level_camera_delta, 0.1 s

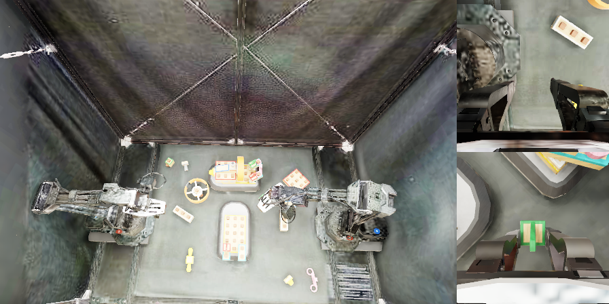R 162 1160 328, -20 97 14, 72 5 70, 30. L -309 1028 226, 0 100 0, 100 0 -3, 45. Camera 1228, 0 90 44, 100 0 0

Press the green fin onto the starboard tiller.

R474492476498508497470 L500500500500500500501
